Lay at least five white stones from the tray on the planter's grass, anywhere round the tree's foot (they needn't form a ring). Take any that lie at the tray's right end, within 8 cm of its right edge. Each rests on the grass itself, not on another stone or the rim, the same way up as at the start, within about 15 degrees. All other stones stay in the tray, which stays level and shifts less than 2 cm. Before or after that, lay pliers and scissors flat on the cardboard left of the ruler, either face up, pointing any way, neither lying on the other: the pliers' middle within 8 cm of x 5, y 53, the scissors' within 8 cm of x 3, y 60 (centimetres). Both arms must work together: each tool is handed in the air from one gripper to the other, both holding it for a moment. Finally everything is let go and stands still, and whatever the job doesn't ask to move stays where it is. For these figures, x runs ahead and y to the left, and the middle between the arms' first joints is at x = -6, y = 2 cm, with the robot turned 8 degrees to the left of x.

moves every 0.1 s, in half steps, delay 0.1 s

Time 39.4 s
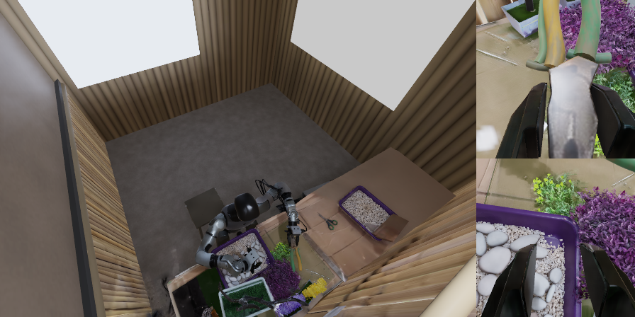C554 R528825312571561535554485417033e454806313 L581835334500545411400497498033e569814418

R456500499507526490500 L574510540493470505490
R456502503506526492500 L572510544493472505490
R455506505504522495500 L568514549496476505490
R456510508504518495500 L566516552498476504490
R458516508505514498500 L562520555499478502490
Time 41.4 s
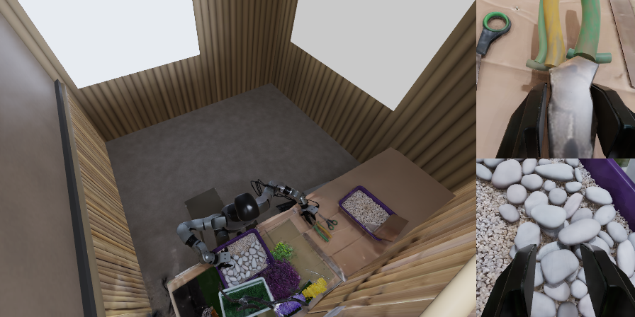C554 R491844314576565501504498400033e426806347 L623856376547555430419495442033e561818424

R479518498499510506500 L506518505510498498490
R479518498501510507500 L503518504509498500490
R480518499501510507500 L502516505509498500490
R484516501501508507500 L502514505507500499490
R484516501500508504500 L501512503505502498490
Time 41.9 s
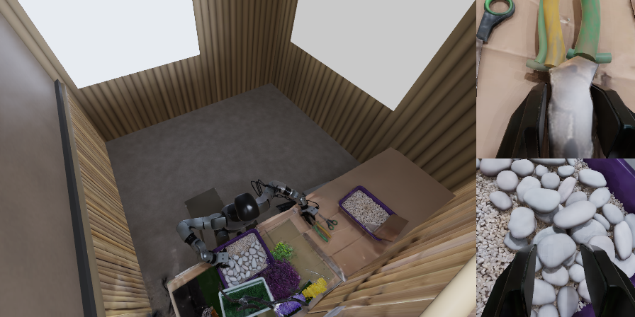C554 R488846313574567496497497400033e425807351 L624860377548558434420497440033e561819423

R484516501502508505500 L502510501
R486514502502506505500e498488508 L502504501
R490510502e498486504
R494508504
R497504501
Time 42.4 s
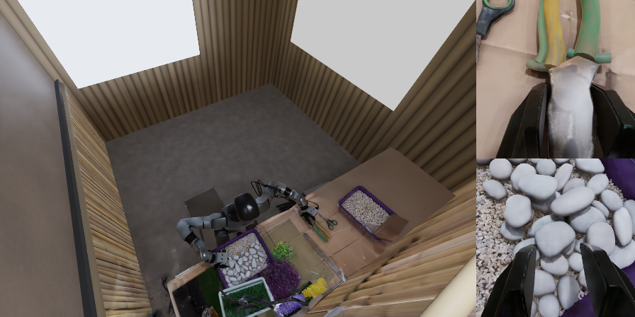C554 R485848313572569493494497400033e425806352 L624861377548559435420498440033e562820423

R496506503
R496506503
R496506503
R498504504
R498504504
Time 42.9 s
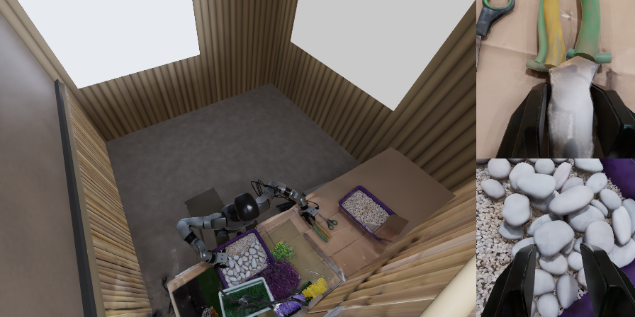C554 R485848313572569493493497400033e425806352 L624861378548559435420499440033e562820423

hold
hold
hold
hold
R507508499498500499516 L500500500500500500514
R513516500498502499516 L500500500500500500514
